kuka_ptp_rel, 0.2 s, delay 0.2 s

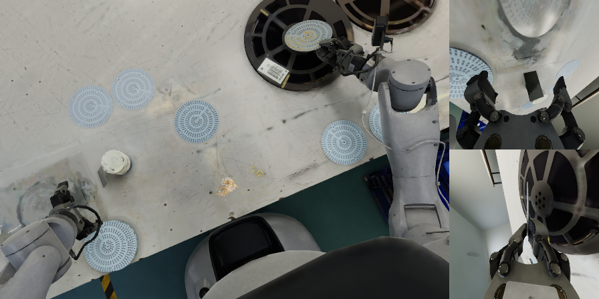R joints -82 -65 110 -93 8 33 40, 512 -397 94, 85 26 -46, -45 -10 -89, 2. L joints 58 -11 -39 -121 -118 28 51, 366 349 67, 37 2 -93, 92 12 37, 120. Camera 233 4 859, 15 -6 -99, -39 -92 0

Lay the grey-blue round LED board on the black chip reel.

R: PTP_REL {A1 -0.19, A2 -0.79, A3 -0.18, A4 0.04, A5 -0.59, A6 -0.28, A7 -1.18}
R: GRIP(0.0)
L: PTP_REL {A1 -0.07, A2 -0.96, A3 0.28, A4 1.12, A5 1.03, A6 0.40, A7 -0.34}
L: GRIP(120.5)
